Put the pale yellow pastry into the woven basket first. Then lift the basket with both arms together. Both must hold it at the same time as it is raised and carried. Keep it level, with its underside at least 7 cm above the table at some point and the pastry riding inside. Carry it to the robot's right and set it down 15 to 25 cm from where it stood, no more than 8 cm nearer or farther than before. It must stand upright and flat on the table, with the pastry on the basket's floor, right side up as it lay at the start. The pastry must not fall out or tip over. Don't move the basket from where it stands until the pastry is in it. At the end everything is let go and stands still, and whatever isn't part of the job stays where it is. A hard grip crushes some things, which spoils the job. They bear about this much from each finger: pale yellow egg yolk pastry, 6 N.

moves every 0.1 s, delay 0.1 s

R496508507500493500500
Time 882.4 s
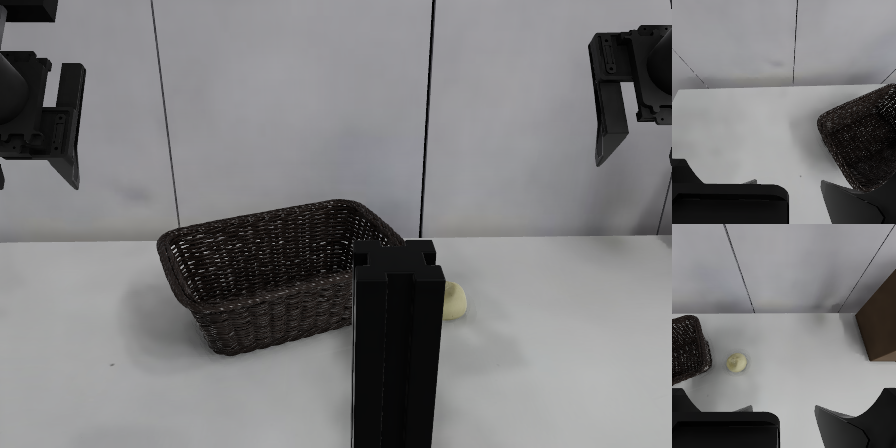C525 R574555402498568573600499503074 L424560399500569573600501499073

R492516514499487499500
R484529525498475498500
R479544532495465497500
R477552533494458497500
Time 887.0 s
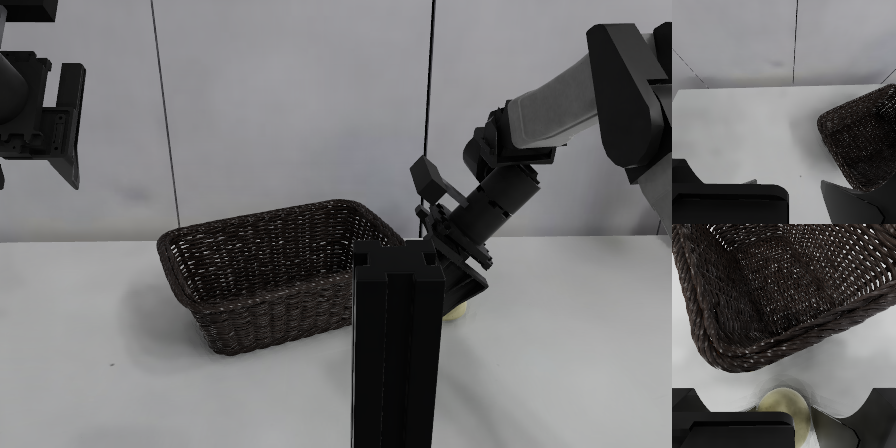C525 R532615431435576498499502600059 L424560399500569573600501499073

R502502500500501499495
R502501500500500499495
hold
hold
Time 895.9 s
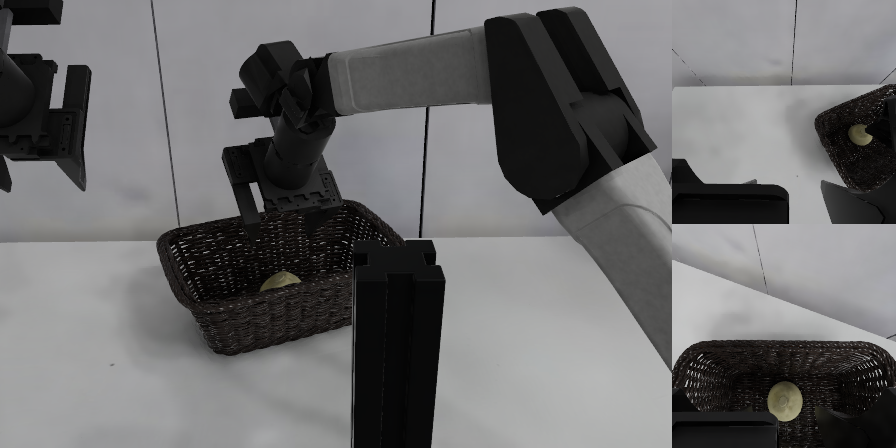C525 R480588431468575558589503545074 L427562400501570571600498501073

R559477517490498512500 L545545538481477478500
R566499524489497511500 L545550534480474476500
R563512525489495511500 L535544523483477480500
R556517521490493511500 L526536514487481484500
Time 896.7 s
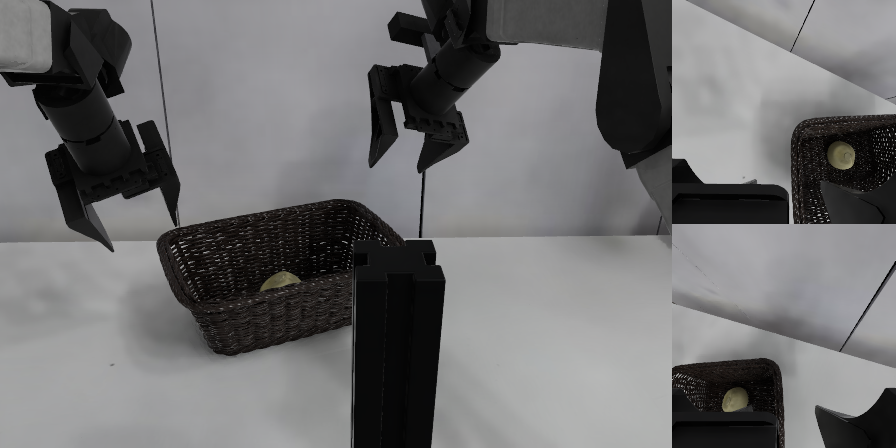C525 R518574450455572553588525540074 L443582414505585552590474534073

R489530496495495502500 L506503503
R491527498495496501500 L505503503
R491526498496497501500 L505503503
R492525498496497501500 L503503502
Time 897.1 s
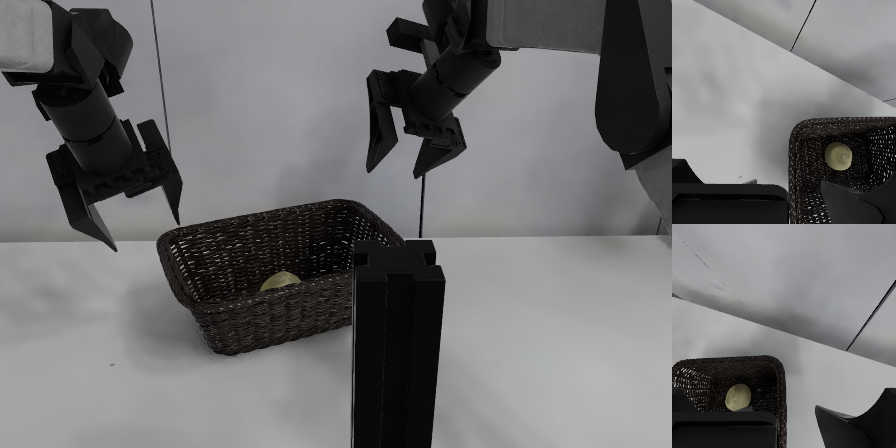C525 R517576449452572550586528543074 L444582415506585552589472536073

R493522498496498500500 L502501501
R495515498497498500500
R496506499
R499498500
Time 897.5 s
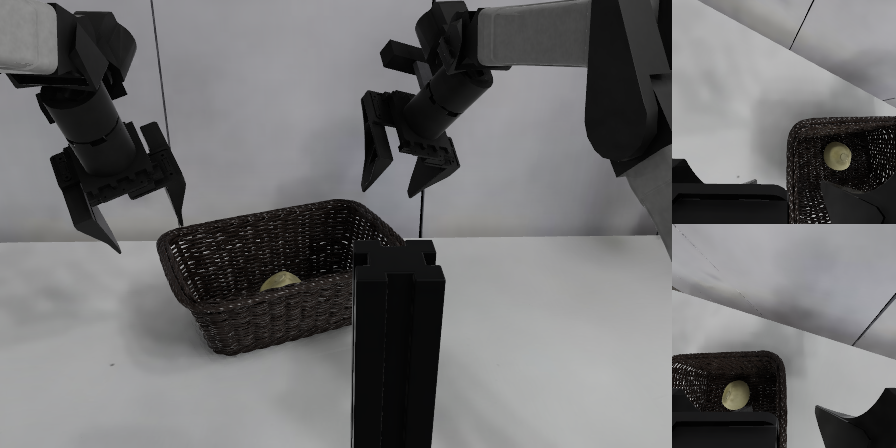C525 R515583448451574546585530544074 L445583415506586551589472536073

R500495501
R501495501
R501496501
R501496501
R501496501
R501496501
R501496501
R501496501
R501496501
R499502500 L503506500
R496508499 L507511500
R493520498501500500493 L510523501500500501495
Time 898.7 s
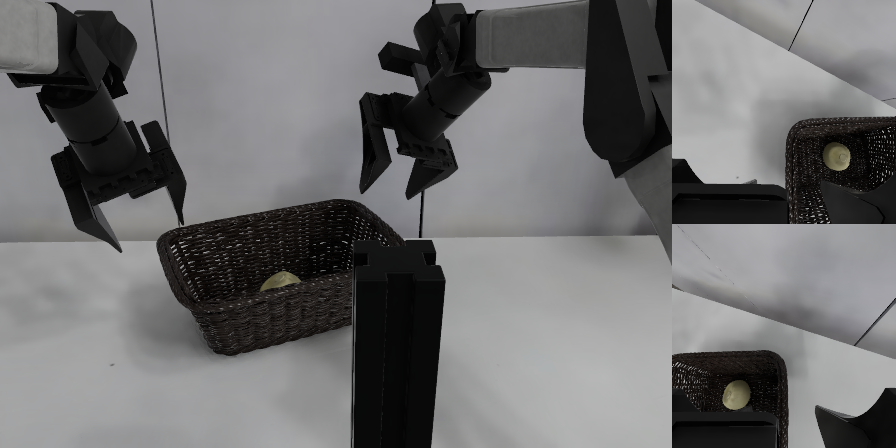C525 R514584449450573546585530544074 L446583416507585553589471535073

R490530495500500500493 L511536500499499501495
R487532494501500500492 L509545499497498501491
R487527497 L506547500497497501500
R489519501503502501489 L503537502499497501490
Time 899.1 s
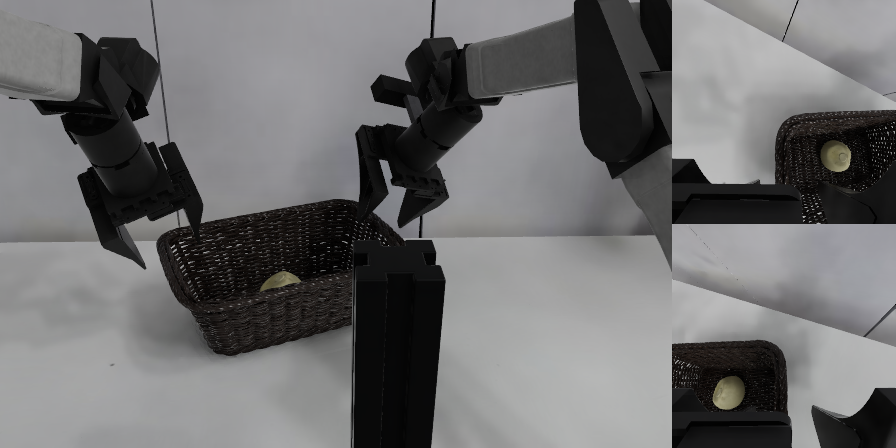C525 R512596445450575543584530545058 L451593416508586551590471534056

R492513504504502501500 L501528503501497501500
R495506506503503501487 L499516502502497501487
R498504504502503500493 L498510501501498501492
R499503501500503500493 L496508498500498502493
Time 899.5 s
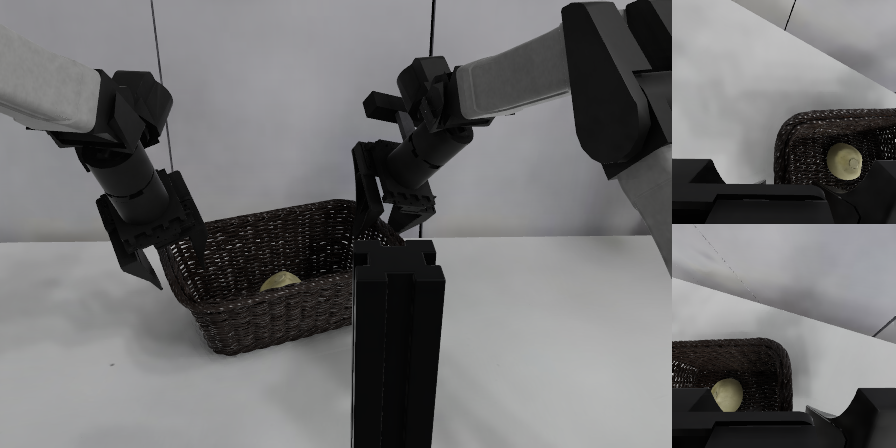C525 R510598446449573546584529546040 L452598418508585553589470534038

R499505499 L495508496499498502506
R499505498 L495509495498498502500
R500505498 L495509494498498502500
R500505497 L496509494498498502500
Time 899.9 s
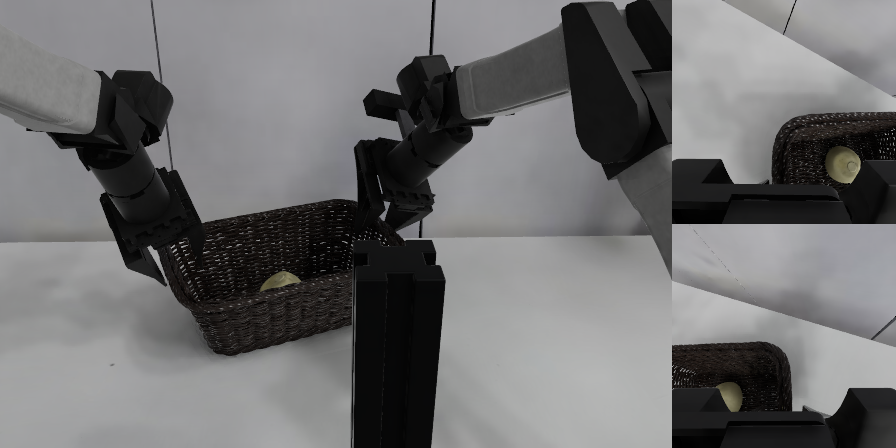C525 R510598447450573547584529545044 L452598418507584553589470534044

R500505497499501499493 L497506495498499501493
R501504498499500499493 L498502498499499501493
R500501500500500500487 L499500500500500500487
R500499501500500500487 L500500500500500500487
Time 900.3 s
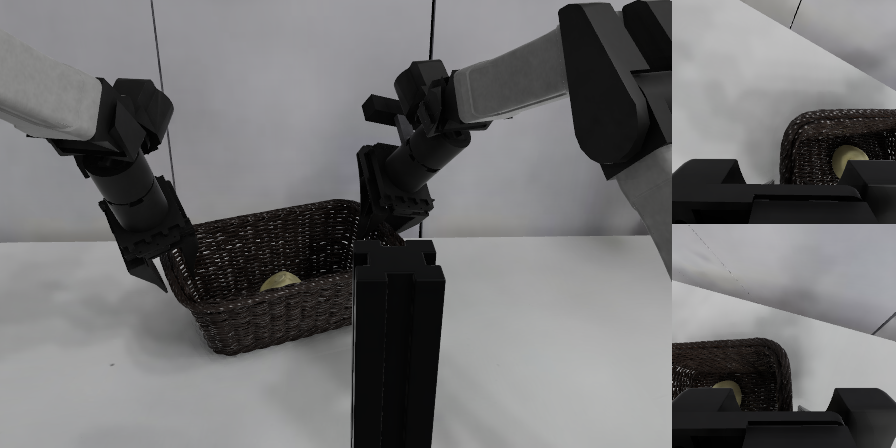C525 R510599446451574546585529544034 L451600417506585552589472536033

R500499501500500500487 L500500500500500500493
R500499501500500500490 L500500500500500500490
R500499501500500500488 L500500500500500500487
R500499501500500500491 L500500500500500500490
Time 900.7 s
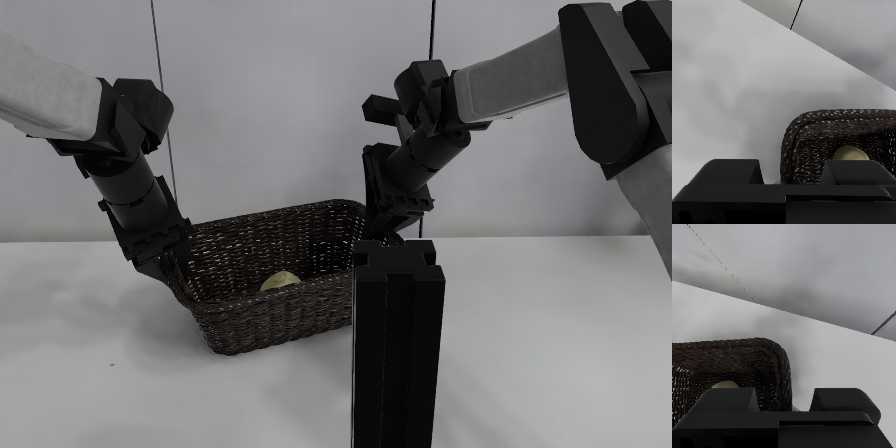C525 R510599446451574546585529544015 L451600417505585552589472536014

R500499501500500501491 L501499500500500499491
R500499501500500501494 L501500500500500499495
L501500500500500499495
L501500500500500499495
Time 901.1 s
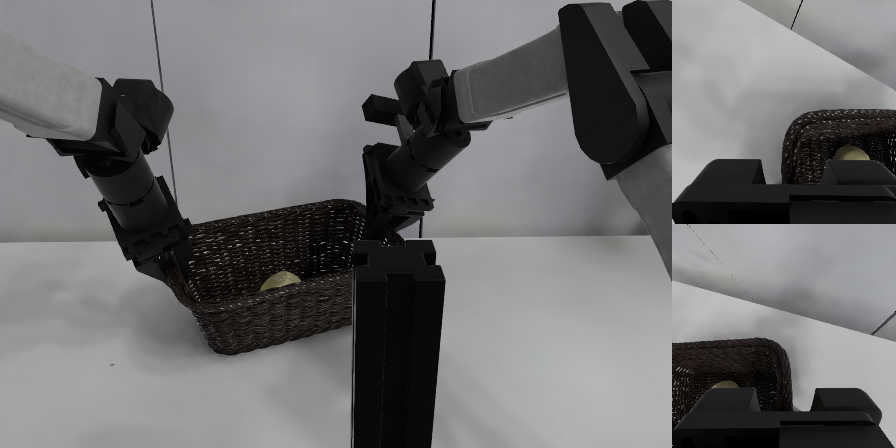C525 R510599446451574546585529544015 L451600417505585552589472536014

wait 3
R500492500 L500494500
R500485500500500500490 L500488500
R501473500 L501477500
R502463501 L502466500
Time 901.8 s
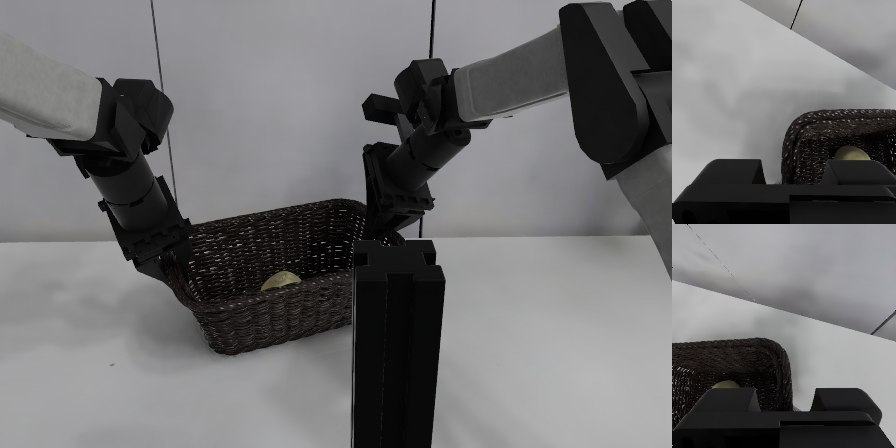C525 R510598445451575545585529544014 L451600417506586551589472536014

R506453502 L506452501
R509446501 L510444499
R517446498 L519443496
R524447496 L526445494
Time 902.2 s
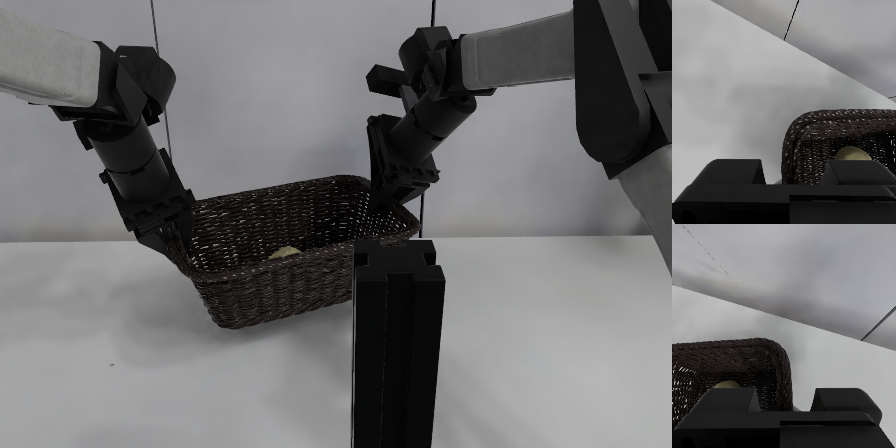C525 R512587447451574546585529544014 L453588419505585552589473536014

R532455493 L534455493
R537461492 L539463494
R535472492 L536478495
R529480493 L530488496
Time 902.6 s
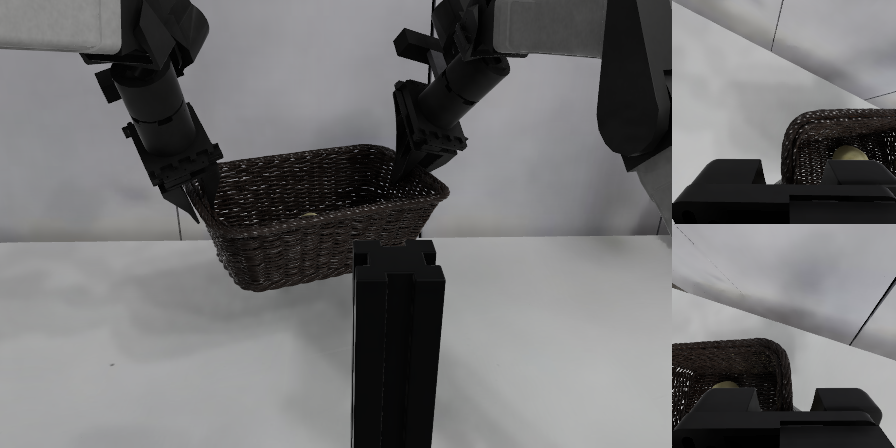C525 R521578448450574545584530544014 L462578419505585553589472536014

R517485494 L518492496
R509485495 L508492497
R503484496 L502491498
R502484497 L501491498
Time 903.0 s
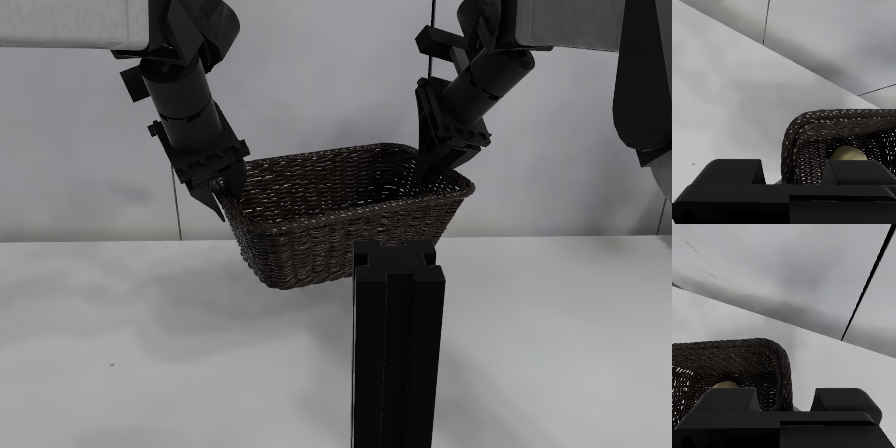C525 R527578447450575544585530544014 L468578418506585552589472536014

R502484497503501500490 L501491499
R502484497503501500490 L501491499
R502485498503501500490 L501492499
R502488499 L501495500
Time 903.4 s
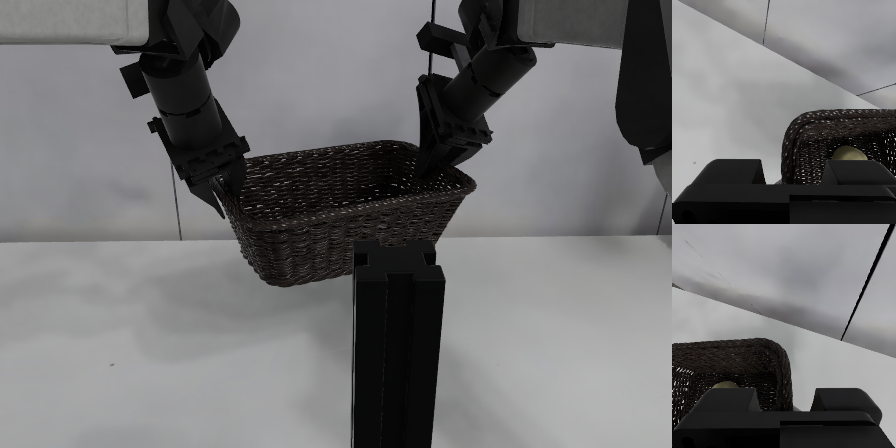C525 R527575447451575545585529544014 L469576418506585552589471536014

R500494500
R499498499 L499501498
R498500499 L499502498
L499502498
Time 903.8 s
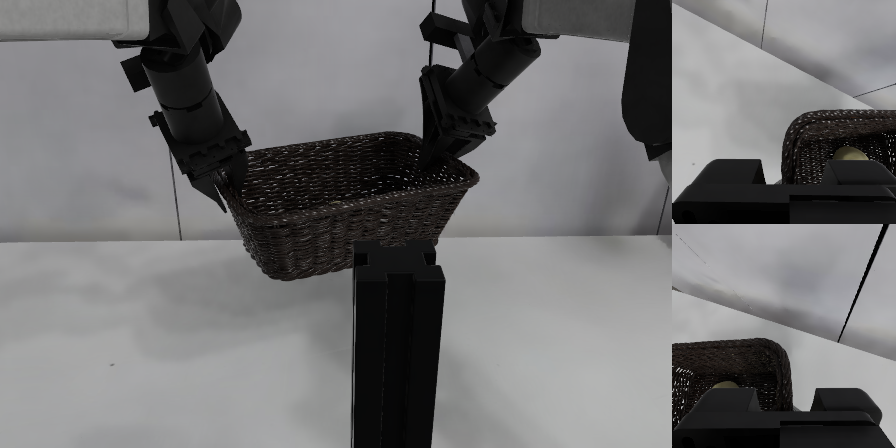C525 R528574446452574546585529544014 L469575418506585553589471536014

R498499500 L499502499
R498499501 L499502499
R498499501 L499502499
R498499500 L499501499
L499502499
L499502499
L499502499
R507499500 L507502499
R515500500 L515502499
R530501500 L530503499
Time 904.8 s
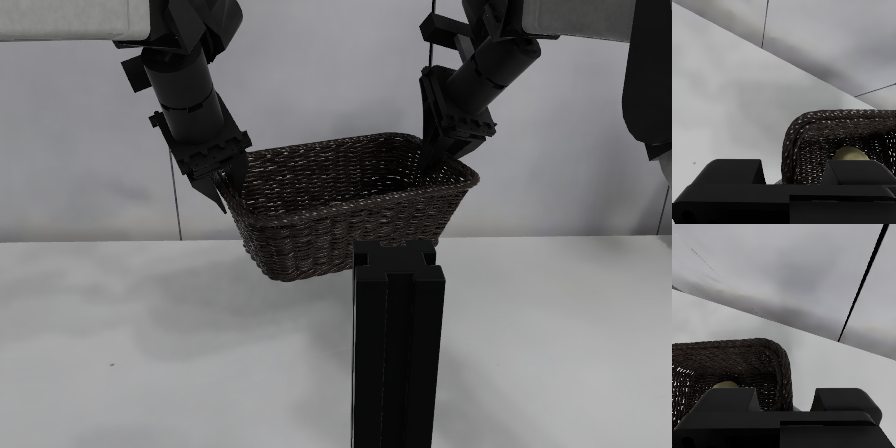C525 R528574446451574546585529544014 L469575417505585552589472537014

R541501499 L544503500
R551504500 L553507502
R553507499 L556510501
R549516498 L552519499
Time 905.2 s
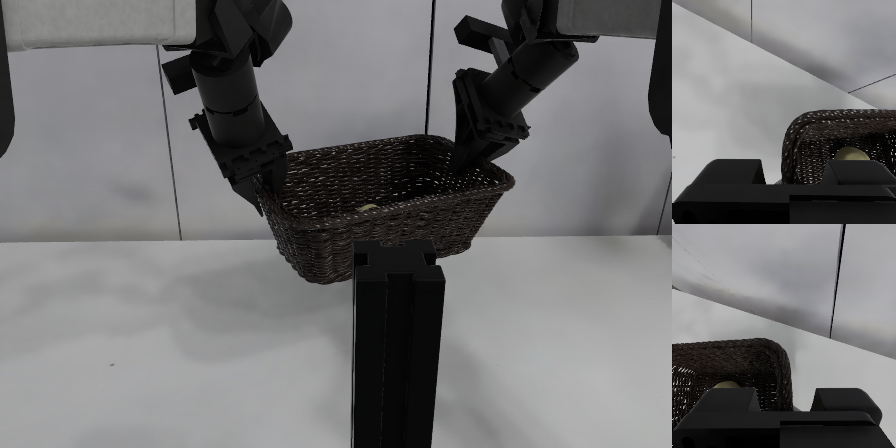C525 R540575447450574546585530544014 L482576418505585553589472536014

R545524498 L548525498
R536534499 L539535498
R530540503 L532541502
R518538506504498499490 L522540505
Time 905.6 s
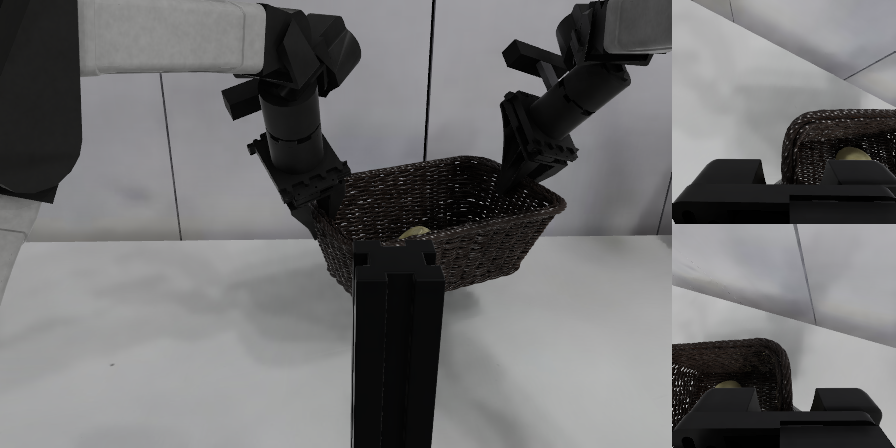C525 R555583445450575544585532542014 L496585417505586551590474536014

R512535508505498499490 L515539507
R507527510505499499490 L508532508
R504523510504499500490 L505526508
R502522509503499500490 L505522508
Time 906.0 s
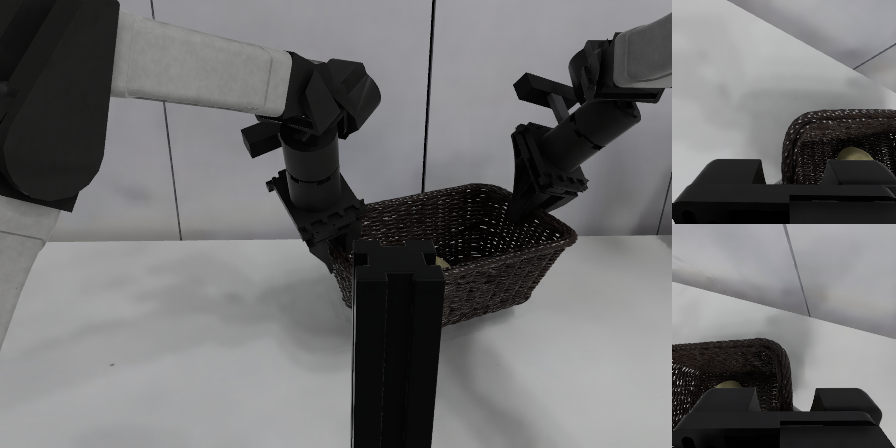C525 R559592445451575545585531543014 L500595416504586551590474536014

R502524507 L505521507
R502523505 L504517505
R502521503 L504514504
R502518503 L504510504
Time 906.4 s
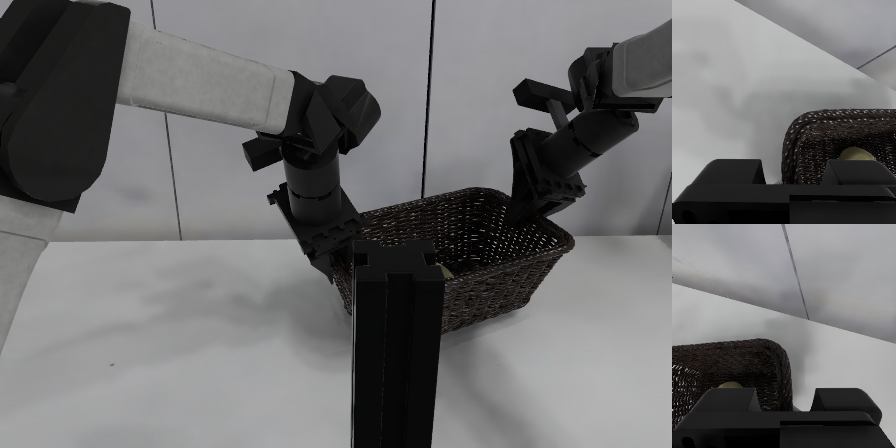C525 R559594446451573547585529544014 L500599417504585552589473536014

R501518502 L504509503
R502518501498499500540 L504509503500501499540
R502518501498499500540 L504509502499501499540
R502519500497499499539 L503507502499501499536
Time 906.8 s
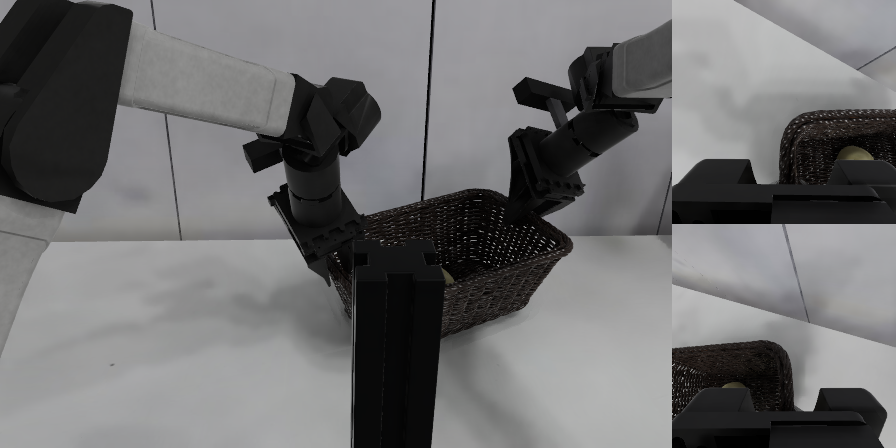C525 R558593447449571548584529545041 L500600418504585552589474536045

R503519497496499498517 L503504502500501499515
R504517496496500498500 L503499502
R504509496497500498500 L502497502
R504503497 L501498501
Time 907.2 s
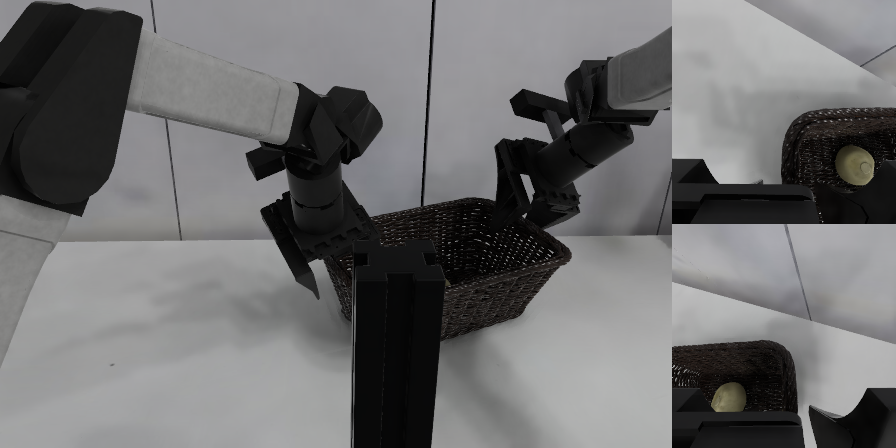C525 R558598447448572546584531545059 L501601418505585552589473536059

R503501497
R503501498
R503500498
R502500499
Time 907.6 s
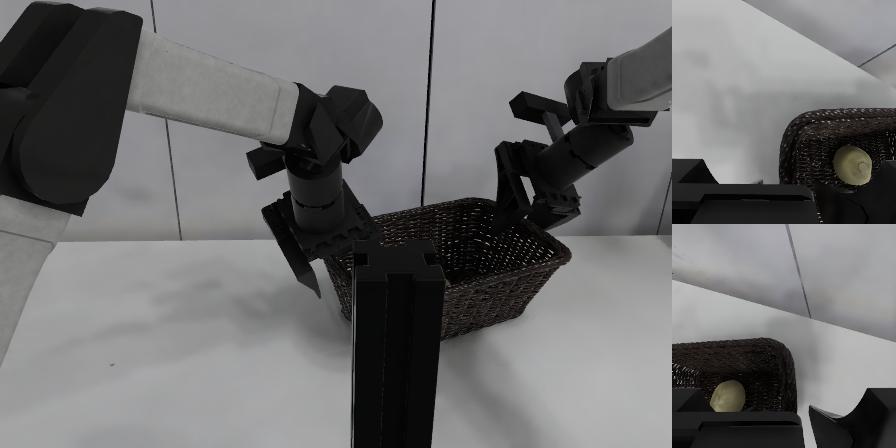C525 R558599446449573545584531545059 L501601418505585552589473536059

R502499500
R501498501
R501498502
R501498502
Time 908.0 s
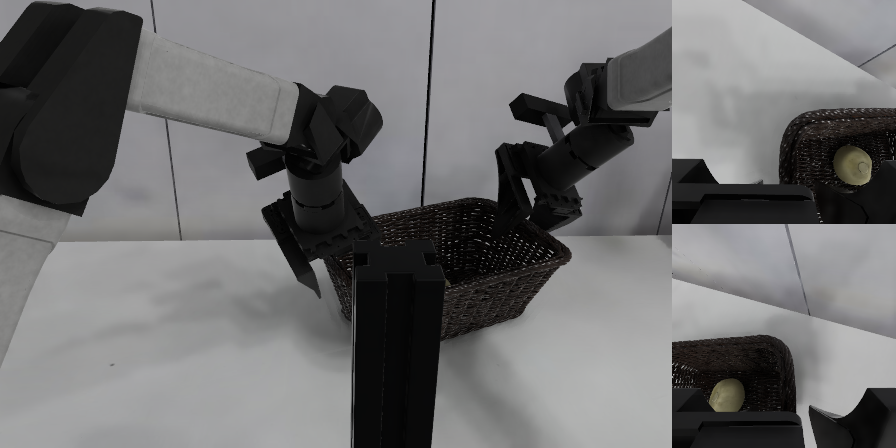C525 R559599446450574545584530545059 L501601418505585552589473536059

R500498502
R500498502
R500498502
R500498502
R499498502
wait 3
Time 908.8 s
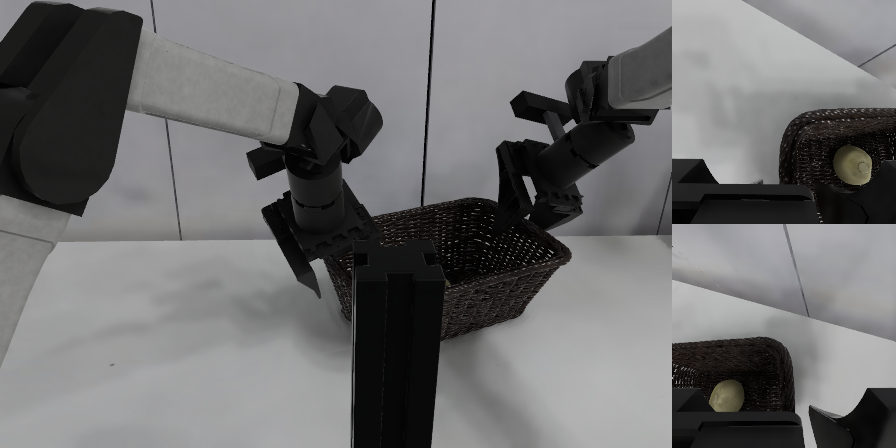C525 R559598447450574545584530545059 L501601418505585552589473536059

hold
R501494500 L497492499
R503487501 L495485498
R507474503 L492471497
R511464503 L489457496
R513458502 L488441496
R513459498 L488431497503499497500
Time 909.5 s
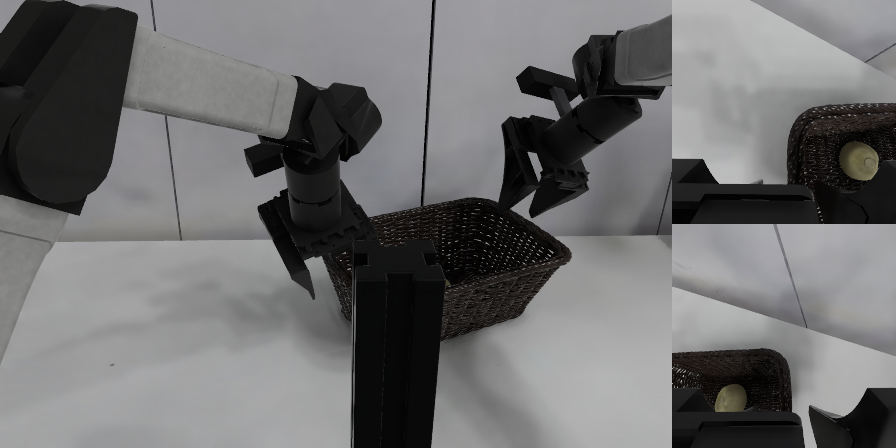C525 R561588450451572548585528545059 L499599416503587550590476536059

R509471493495499501500 L488437498503499497500
R504483489493498502500 L488451497
R499499486492498502500 L489472496
R497507486492498502500 L492486495
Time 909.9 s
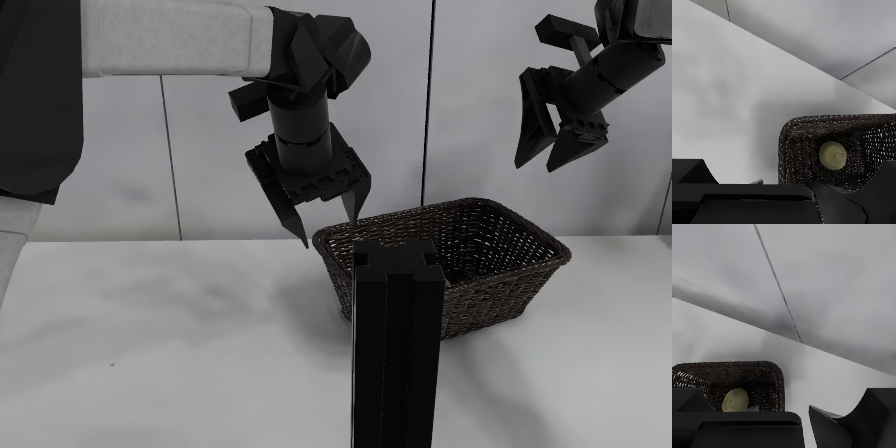C525 R565575453452571551586526545059 L497582416505584553589472535059

R496510488493498502500 L494490497
R497508492495498502500 L496489499
R497506495497498502500 L498488501
R497503496 L498488502
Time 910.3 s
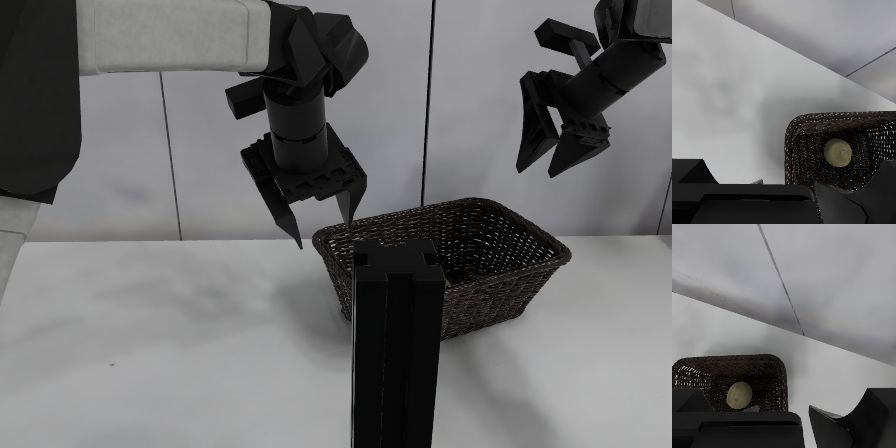C525 R565577450451574547585528544059 L496582415504586551590475536059

R498501497 L499488502
R498501498 L500490502
L500492501
L500494500
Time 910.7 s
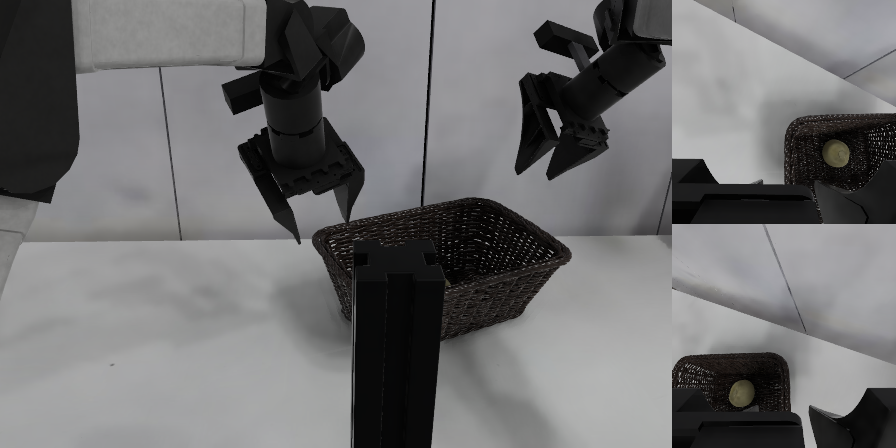C525 R564576450450573546584530545059 L495580415505585552589473536059

L500497500
hold
hold
hold
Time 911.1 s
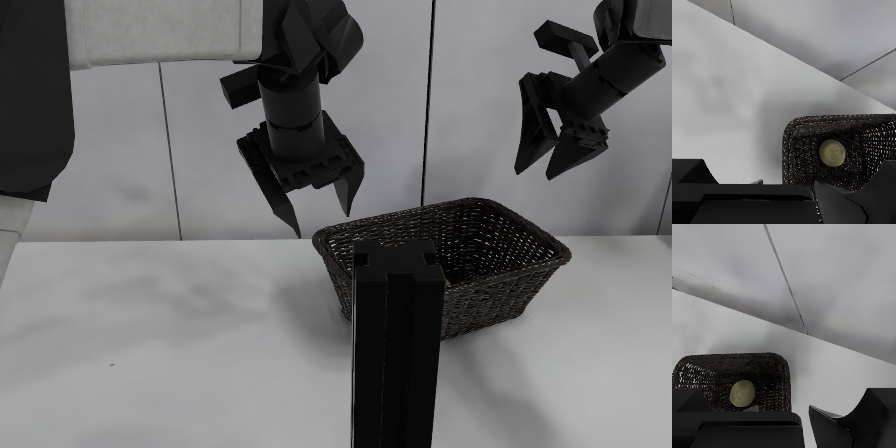C525 R564576450449573546584530545059 L495579415505585552589473536059

hold
hold
hold
hold
hold
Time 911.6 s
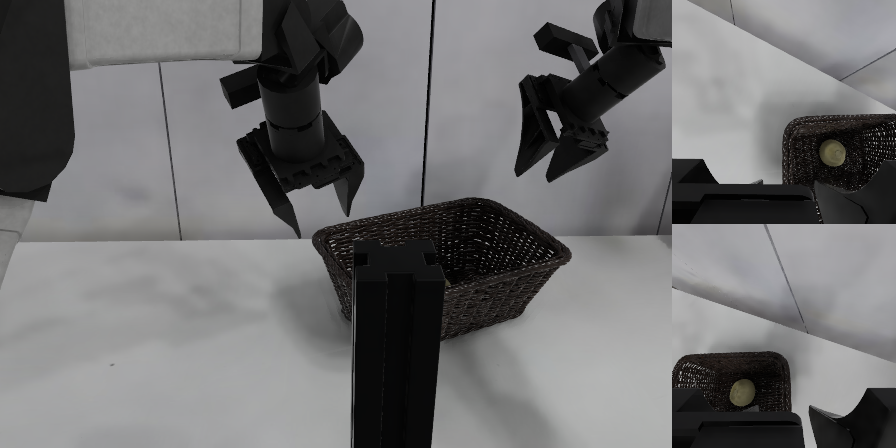C525 R564577449449574545584530545059 L495579415505585552589473536059

hold
hold
hold
hold
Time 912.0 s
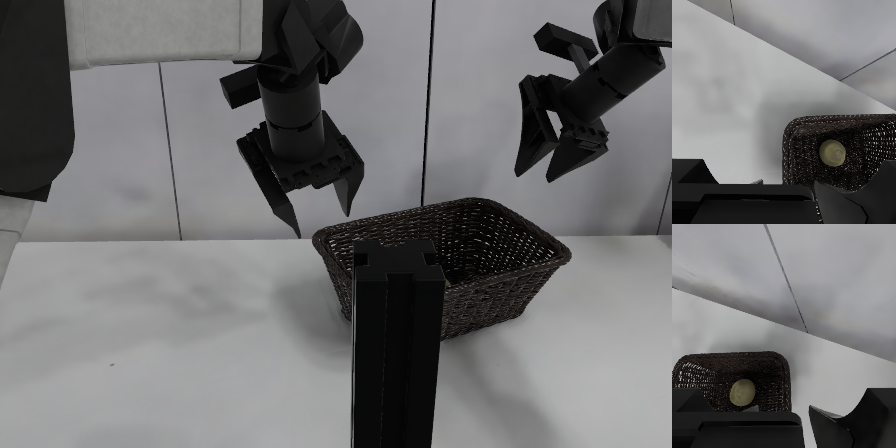C525 R564577449449574545584530545059 L495579415505585552589473536059

hold
hold
hold
hold
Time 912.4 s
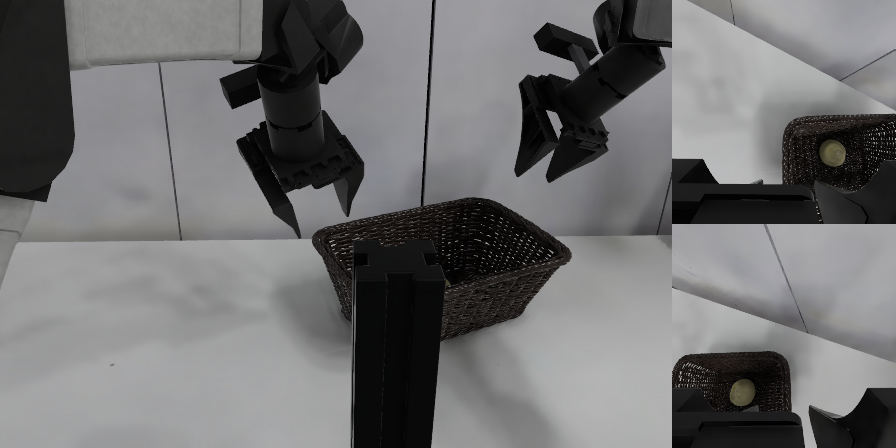C525 R564577449449574545584530545059 L495579415505585552589473536059

hold
hold
hold
hold
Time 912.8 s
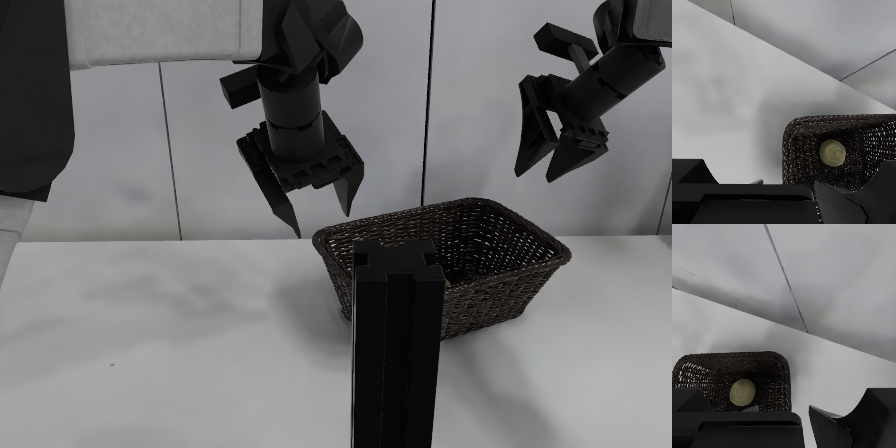C525 R564577449449574545584530545059 L495579415505585552589473536059

done
